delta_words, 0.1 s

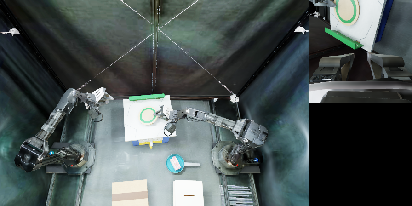R 32 1043 436, -78 61 11, 60 79 -13, 19. L -228 931 478, 62 76 20, -72 65 -24, 23. Camera 1238, 2 90 45, 100 -2 0

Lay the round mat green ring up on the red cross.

R right 2 down 7 away 2 tipaway 1 tipright 5 open 9 L right 0 open 1
